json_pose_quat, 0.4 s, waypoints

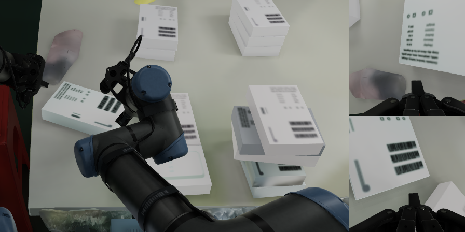R 902 -80 70, 59 8 -80, 65 -63 42, 0. L 1007 151 66, 52 -44 -74, -74 21 -64, 1. Camera 6 0 924, 71 -15 -69, -11 -99 11
{"right": {"position": [0.902, -0.080, 0.070], "rotation": [0.099, 0.854, 0.417, 0.296], "gripper": 0.000}, "left": {"position": [1.007, 0.151, 0.066], "rotation": [0.100, -0.523, 0.771, -0.350], "gripper": 0.001}}

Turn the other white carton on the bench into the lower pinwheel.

{"right": {"position": [0.902, -0.078, 0.049], "rotation": [0.099, 0.855, 0.417, 0.293]}, "left": {"position": [1.005, 0.149, 0.045], "rotation": [0.099, -0.523, 0.771, -0.349], "gripper": 0.000}}
